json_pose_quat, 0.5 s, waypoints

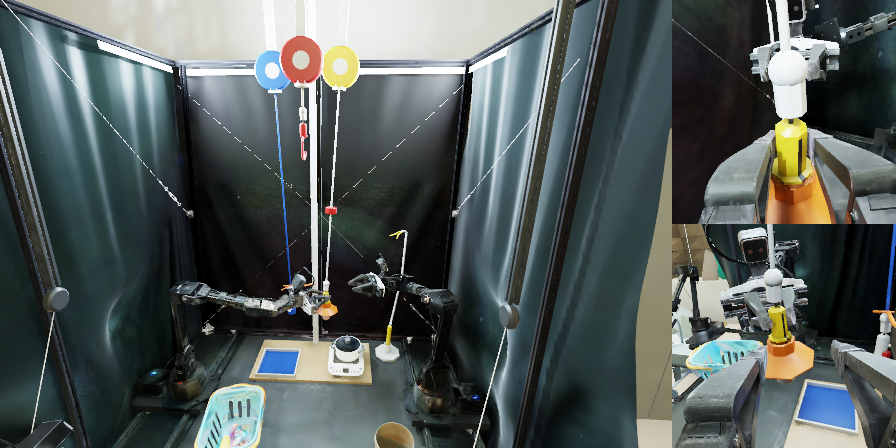R 207 -163 406, -34 93 13, 94 35 -3, 50. L 150 -60 388, 53 -85 1, -85 -53 -3, 20. Camera -999 -168 1026, 96 6 -28, 6 -100 1
{"right": {"position": [0.207, -0.163, 0.406], "rotation": [0.623, -0.387, -0.535, -0.420], "gripper": 0.050}, "left": {"position": [0.150, -0.060, 0.388], "rotation": [0.336, 0.608, -0.352, 0.628], "gripper": 0.020}}

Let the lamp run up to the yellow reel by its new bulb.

{"right": {"position": [0.203, -0.142, 0.363], "rotation": [0.679, -0.325, -0.520, -0.404]}, "left": {"position": [0.159, -0.060, 0.443], "rotation": [0.332, 0.612, -0.336, 0.634], "gripper": 0.000}}
